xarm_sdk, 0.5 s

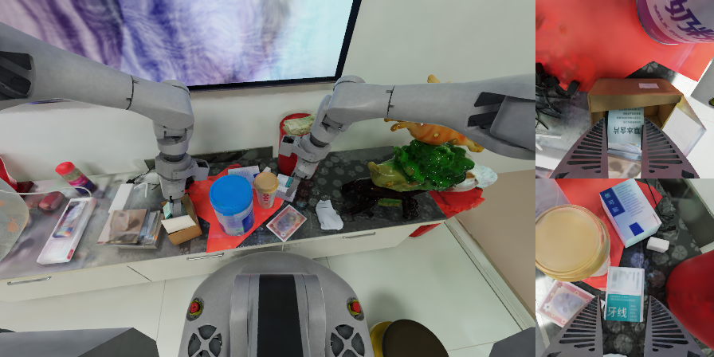R 525 -63 70, 8 23 -97, 95 -30 1, 76. L 413 336 75, -14 28 -95, -90 -44 1, 59. Base. Head 0 51. Camera 41 25 705, 63 0 -78, 0 -100 0
right.set_servo_cartesian([524.5, -63.4, 70.5, 179.6, -13.9, 72.5])
right.set_gripper_position(539)
left.set_servo_cartesian([412.6, 335.5, 74.8, 179.6, 18.2, -64.2])
left.set_gripper_position(420)
base.move(0.0, 0.0, 0.0)
head.move(0.0, 51.4)

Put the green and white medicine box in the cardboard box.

right.set_servo_cartesian([524.6, -63.8, 69.1, 179.6, -13.8, 72.5])
right.set_gripper_position(549)
left.set_servo_cartesian([410.5, 335.5, 52.6, 179.1, 3.2, -64.3])
left.set_gripper_position(391)
base.move(0.0, 0.0, -0.1)
head.move(0.0, 51.3)
